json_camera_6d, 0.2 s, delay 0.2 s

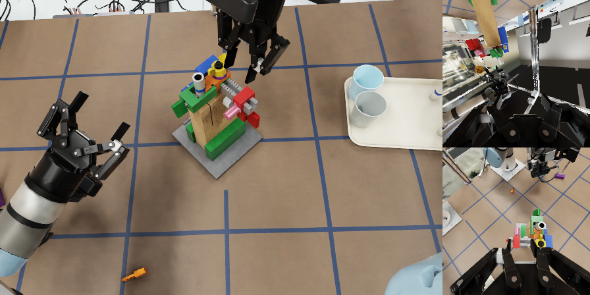R 33 -139 596, -19 66 72, -71 -60 36, 48. L -193 -70 557, 57 -82 2, -81 -57 13, 88. Camera 809, -4 -41 -91
{"right": {"position": [0.033, -0.139, 0.596], "rotation": [-0.672, 0.448, -0.590, -0.715, -0.601, 0.358], "gripper": 0.048}, "left": {"position": [-0.193, -0.070, 0.557], "rotation": [0.095, 0.089, 0.992, -0.813, -0.568, 0.128], "gripper": 0.088}}

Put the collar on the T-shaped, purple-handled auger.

{"right": {"position": [0.183, -0.064, 0.625], "rotation": [-0.584, 0.410, -0.700, -0.777, -0.533, 0.336], "gripper": 0.048}, "left": {"position": [-0.329, -0.072, 0.494], "rotation": [-0.234, -0.467, 0.853, -0.816, -0.382, -0.433], "gripper": 0.088}}
